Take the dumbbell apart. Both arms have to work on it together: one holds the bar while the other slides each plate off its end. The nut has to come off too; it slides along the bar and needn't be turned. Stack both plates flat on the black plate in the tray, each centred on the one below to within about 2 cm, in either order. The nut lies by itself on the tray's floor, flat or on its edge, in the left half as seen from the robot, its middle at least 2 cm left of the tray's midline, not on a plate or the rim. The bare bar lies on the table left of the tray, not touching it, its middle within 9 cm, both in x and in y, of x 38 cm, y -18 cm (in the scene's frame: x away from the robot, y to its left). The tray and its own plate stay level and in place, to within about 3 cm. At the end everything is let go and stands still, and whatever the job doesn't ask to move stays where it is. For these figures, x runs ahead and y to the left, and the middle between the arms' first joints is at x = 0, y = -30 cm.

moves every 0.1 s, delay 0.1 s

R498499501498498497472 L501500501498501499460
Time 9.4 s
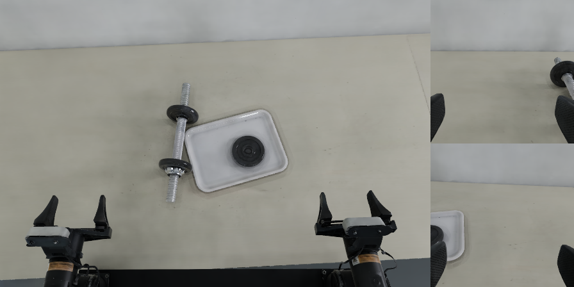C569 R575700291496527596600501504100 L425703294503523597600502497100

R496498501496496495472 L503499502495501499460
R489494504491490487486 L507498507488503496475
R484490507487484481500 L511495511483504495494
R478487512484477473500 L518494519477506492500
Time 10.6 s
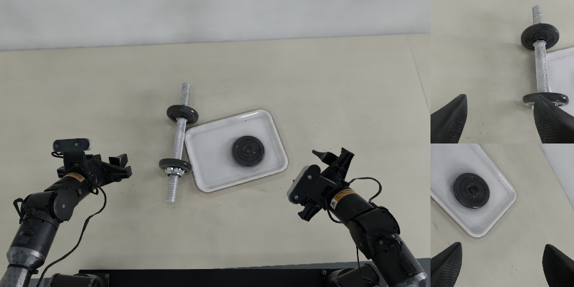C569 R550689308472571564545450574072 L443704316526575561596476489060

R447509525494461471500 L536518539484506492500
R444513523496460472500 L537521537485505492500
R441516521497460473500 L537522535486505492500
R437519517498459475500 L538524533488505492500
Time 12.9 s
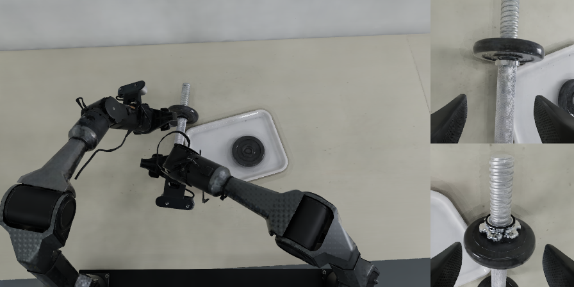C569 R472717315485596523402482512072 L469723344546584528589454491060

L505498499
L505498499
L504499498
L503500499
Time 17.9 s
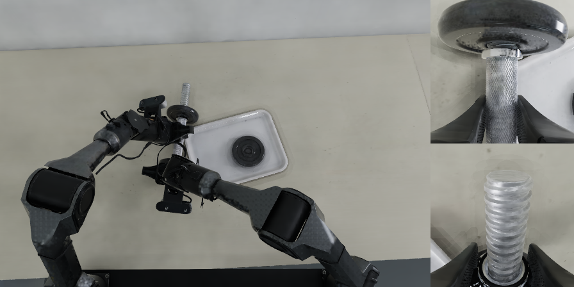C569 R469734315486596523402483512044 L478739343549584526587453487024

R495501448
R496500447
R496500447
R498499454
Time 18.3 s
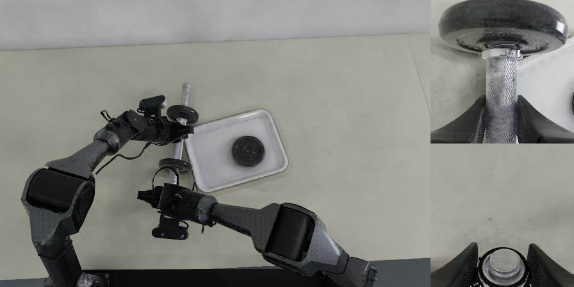C569 R467735299486596523402483512044 L478739342549584525587453487024

R501499460
R511495472498503500490
R519489483495505502490
R533481491489513506490
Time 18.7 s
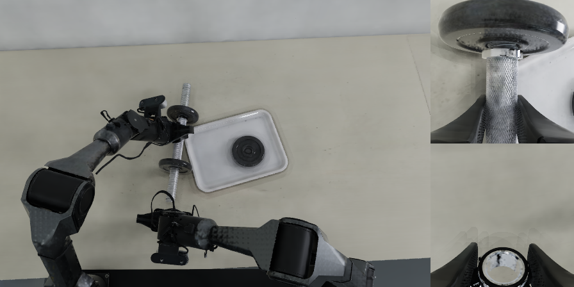C569 R469735287488597522402485513044 L478739342549584525587453487024

R543478495482522509490
R544480505478531513490
R539483513477535515490
R529488526479538517490
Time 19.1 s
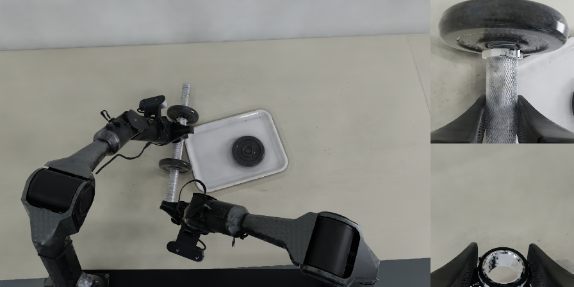C569 R483729288483598506411482542044 L478739342549584525587453487024

R521491535480540518490
R512494546482541519490
R507496552484541520490
R504499557485541520490
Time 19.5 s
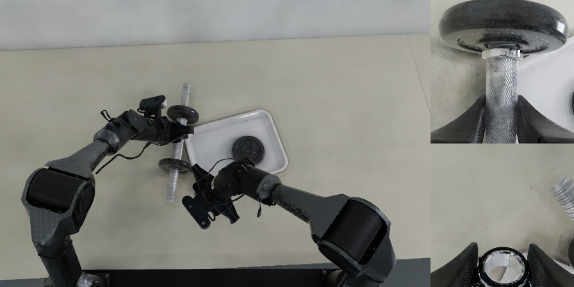C569 R492727303465594496444482581044 L478739342549584525587453487024

R504503560485541520490
R502505556486539520490
R501505552487538520490
R499510537488531516490
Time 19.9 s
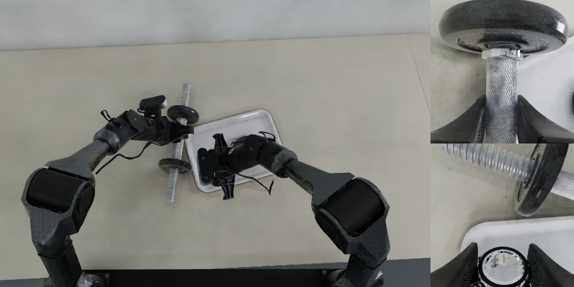C569 R495730321446584503491491599044 L478739342549584525587453486024

R499515525489524512490
R498518512492513506490
R497520503494506503490
R498516499497502501490
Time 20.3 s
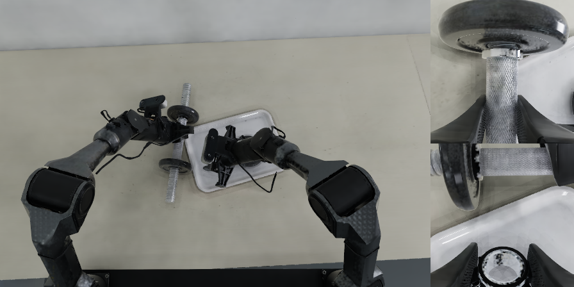C569 R497736330439578510518502598044 L478739342549584525587453486024

R498510499
R498504499
R498502498
R498501497
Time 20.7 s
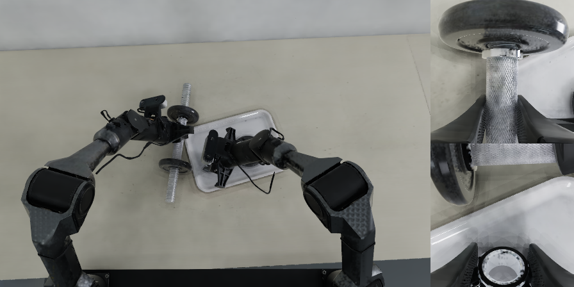C569 R496739330439578510520503598044 L478739342549584525587453486024

R498501497
R499501497
R498501497
R498501497
R498501497
R499501497
R499501497
R499501497
R499501497
R499501497
R499501497499499501540
R499501497499499501540
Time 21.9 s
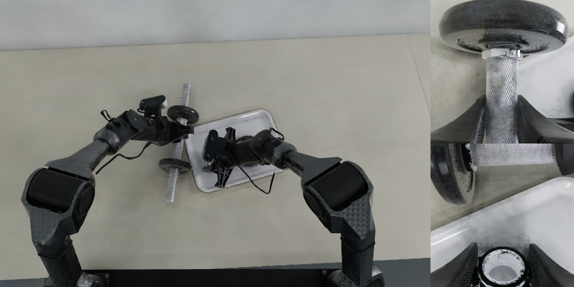C569 R496739330439578510520503598044 L478739342549584525587453486024

R499501497499500500540
R499501497499500500528
R500501497499500500513
R500501497499499500505
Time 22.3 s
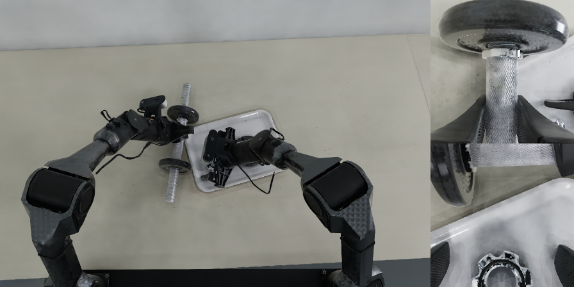C569 R496739330438578511520503598097 L478739342549584525587453486024

R500501497
R500501497
R499501497
R500498497
R500495497
R499482494502496500500
R498468491506492500500
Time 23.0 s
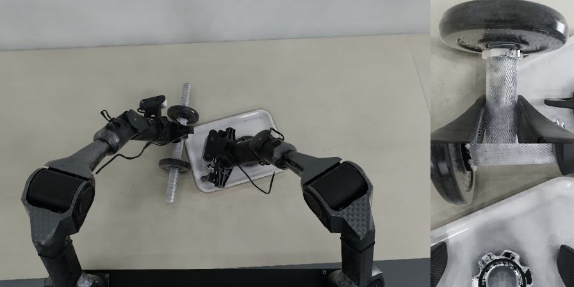C569 R496739330439578510520503598099 L478739342549584525587453486024

R496454477512480497500
R494448463516471494500
R491452456519463489500
R489458456521460485500
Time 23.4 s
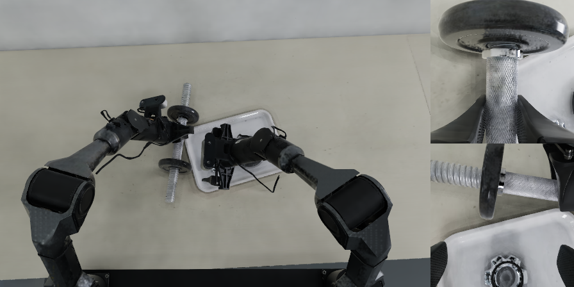C569 R495725325439579508499488599099 L478739342549584525587453486024

R486469469523460482500
R484476483524461480500
R482485496525464477500
R481492503526466474500
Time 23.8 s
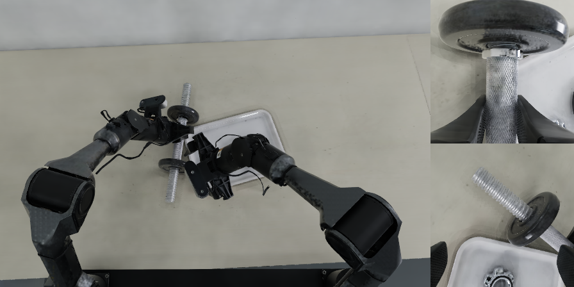C569 R487714315452587504451469581099 L478739342549584525587453486024

R481500508528470472500
R482502511529472471500
R483501515531475471500
R483499517532477471500
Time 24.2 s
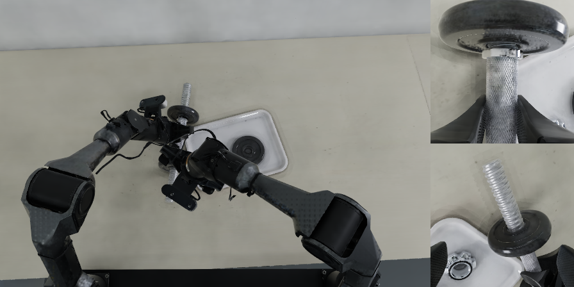C569 R478713315475595519417469546099 L478739342549584525587453486024

R487499515527483476500
R490501513522487480500
R493512512514493488500
R494523512508497494500
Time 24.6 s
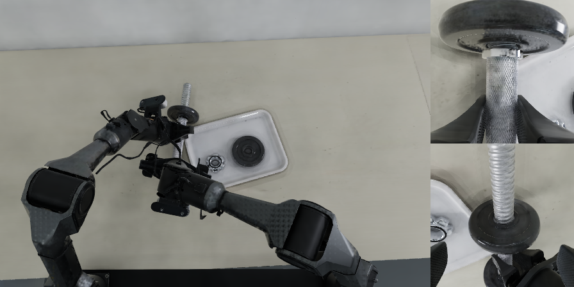C569 R472716316492591542403483518099 L478739342549584525587453486024

R494531512504500498500
R493535512
R493531511
R495526510
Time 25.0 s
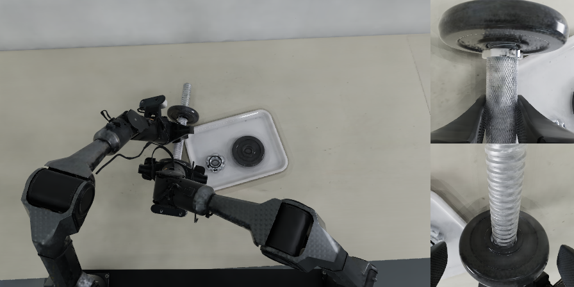C569 R470726319496589545402487517099 L478739342549584525587453486024

R497517509
R498510507
R499504505
R499501504
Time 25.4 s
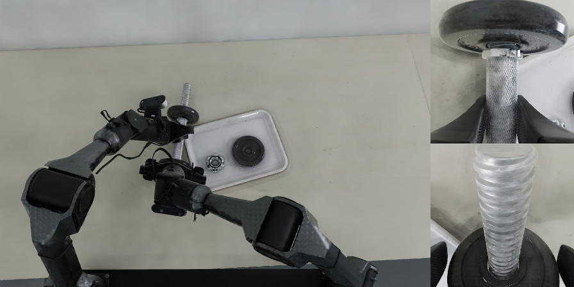C569 R469732320496589545402487517099 L478739342549584525587453486024

R499500504
R500500504
R500500504
R499499504
R500499504
R500499503
R500499504
R500499504
R499499503
R500499503
R500499504
R500499505
R500498506
R500498506
R499497507
R499497506
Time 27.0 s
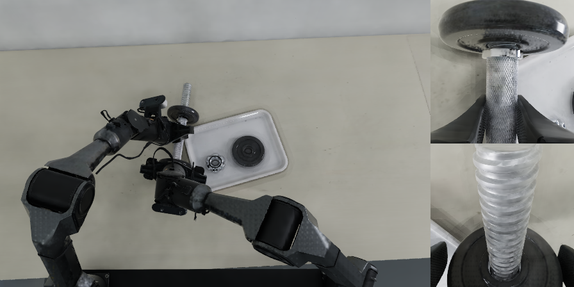C569 R470733321496589545402487517099 L478739342549584525587453486024

R498497505
R498497505
R498497504
R498497504
R498497504
R498497504
R498497504
R498497504
R498497504
R498498503
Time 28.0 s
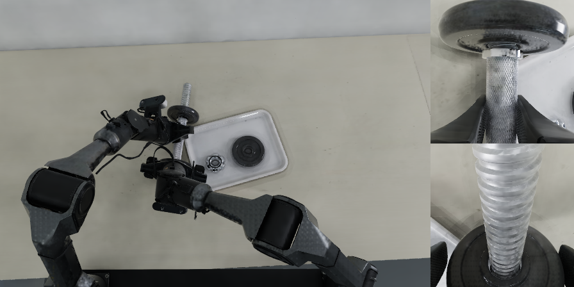C569 R470733322496589546402487517099 L478739342549584525587453486024

hold
hold
hold
R499500500500500500460
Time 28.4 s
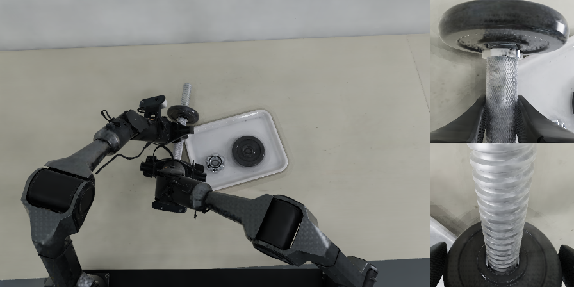C569 R469732322495589546402486517099 L478739342549584525587453486024

R500500500500500500460
R499500500500500500460
R499500500500500500460
R499500500500500500460
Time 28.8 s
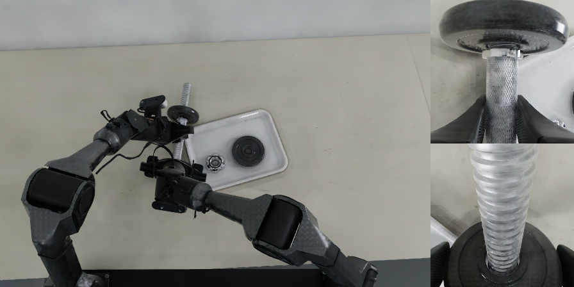C569 R469732322496589546402486517094 L478739342549584525587453486024

R498496501501500501490 L502489507503499499490
R496492502 L504478513506499498490
R493484504502499503490 L508456524512498495490
R491476506504499505490 L512434535518497492490
R491469505504498506490 L513424536518496491490
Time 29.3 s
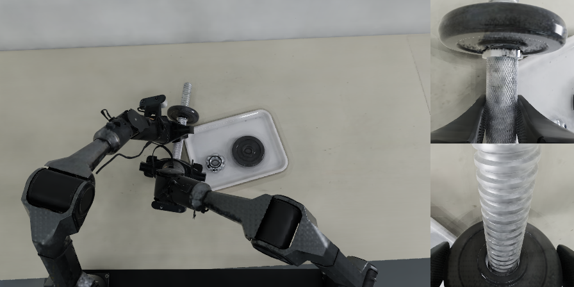C569 R469732322496589546402486517094 L478739343549584525587454485024

R491462506505498506490 L513415537519495491490
R491458504506496505490 L511413534518494491490
R492458503506495505490 L510414530517494490490
R493465495505496504490 L510422526516494490490
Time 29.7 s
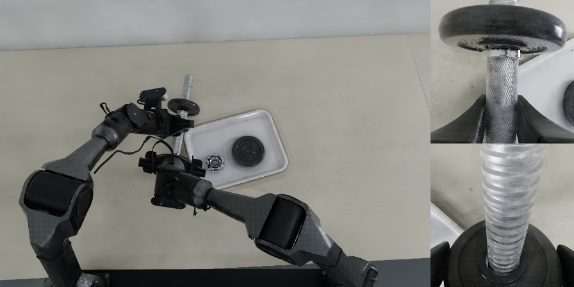C569 R469727324494587548402484515094 L479733346549583528587455481024

R492472489504497504490 L510430524515494490490
R490479474503497503490 L510437524514493490490
R489482462502498503490 L510440524514493491490
R488483453502498504490 L510440525514493491490
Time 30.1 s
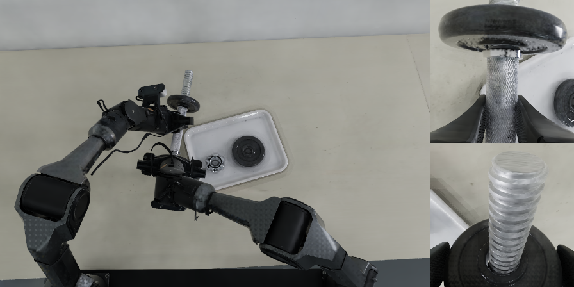C569 R469724321493586550402484513094 L479729346549582528587454481024

R487484448501499504490 L509439527515493491490
R486484445501498504490 L509438529517493491490
R486484443501498504490 L508438531518493491490
R488484446501498504490 L507438532518493491490
